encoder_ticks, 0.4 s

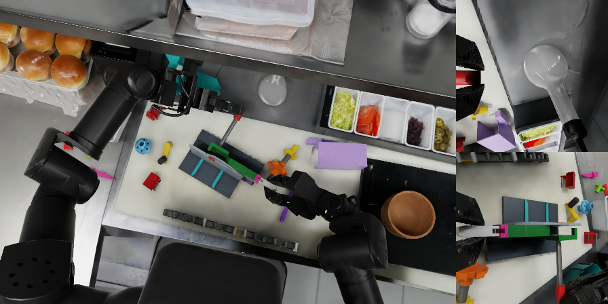R joints 10 -30 17 -129 16 44 60, 327 -84 105, 21 64 -74, 95 -31 0, 15. L joints -45 27 -37 -64 81 65 -4, 521 44 102, 20 -72 -67, -24 -69 68, 20. Camera 153 -9 1110, 23 6 -97, 23 -97 0
2167,1702,2244,575,2234,2553,2734,15,1538,2351,1621,1315,2965,2788,2004,20

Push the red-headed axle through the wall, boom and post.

2155,1710,2258,578,2240,2562,2733,0,1538,2351,1621,1315,2965,2788,2004,5
